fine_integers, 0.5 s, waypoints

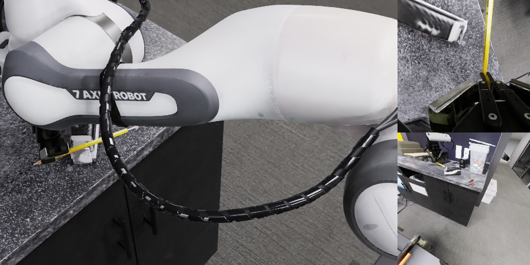R 801 155 103, 10 14 -99, -94 34 -5, 6. Camera 242 389 800, 45 -47 -76, -72 -69 0
80101,15523,10268,-17148,24353,826,640

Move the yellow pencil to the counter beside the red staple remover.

82137,4973,14654,-17809,23388,504,0
